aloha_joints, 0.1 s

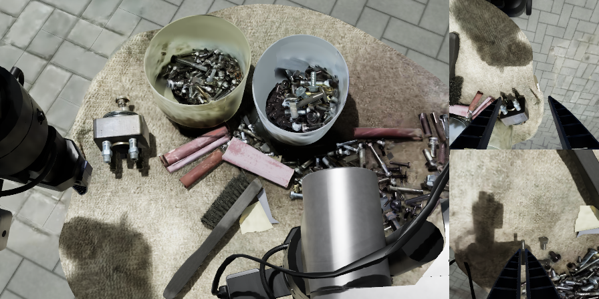R joints -100 -53 95 -133 97 -69 78, 229 -96 52, -1 0 -100, 91 42 -1, 5. L joints -104 94 -92 -132 -77 -74 31, 273 250 144, 0 0 -100, -1 100 0, 69. Camera 134 -5 767, 34 8 -94, 22 -98 0
[-1.810, 1.633, -1.609, -2.300, -1.349, -1.289, 0.546, 0.68, -1.745, -0.921, 1.650, -2.316, 1.690, -1.201, 1.360, 0.05]

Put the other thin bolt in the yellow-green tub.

[-1.810, 1.633, -1.609, -2.300, -1.349, -1.289, 0.546, 0.69, -1.782, -0.901, 1.614, -2.253, 1.639, -1.214, 1.296, 0.00]
